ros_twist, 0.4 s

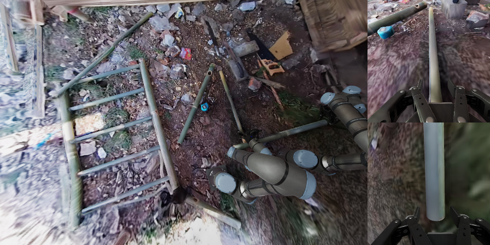R 195 -644 82, -49 2 -87, 87 -3 -49, 70. L 308 -5 55, 68 -1 -73, -1 -100 0, 60. Camera 255 494 1256, 19 -5 -98, -26 -96 0

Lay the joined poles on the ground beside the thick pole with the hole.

right_twist: {linear: {x: 0.018, y: -0.001, z: 0.048}, angular: {x: 0.00, y: 0.00, z: 0.00}}
right_gripper: {position: 0.070}
left_twist: {linear: {x: -0.005, y: -0.002, z: 0.048}, angular: {x: 0.00, y: 0.00, z: 0.00}}
left_gripper: {position: 0.060}
